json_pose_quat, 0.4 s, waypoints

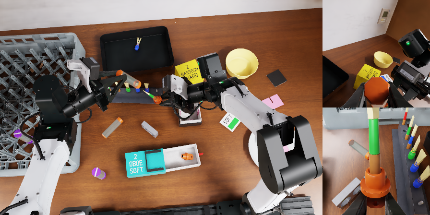R 343 -12 137, 7 87 -49, 100 -8 1, 19. L 363 102 282, 54 -83 -12, -77 -55 33, 21. Camera 21 11 915, 36 -2 -93, -8 -100 -1
{"right": {"position": [0.343, -0.012, 0.137], "rotation": [0.339, -0.633, -0.589, -0.371], "gripper": 0.019}, "left": {"position": [0.363, 0.102, 0.282], "rotation": [0.410, 0.710, -0.241, 0.519], "gripper": 0.021}}

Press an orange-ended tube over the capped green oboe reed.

{"right": {"position": [0.359, -0.007, 0.133], "rotation": [0.329, -0.635, -0.594, -0.368], "gripper": 0.015}, "left": {"position": [0.363, 0.102, 0.281], "gripper": 0.000}}
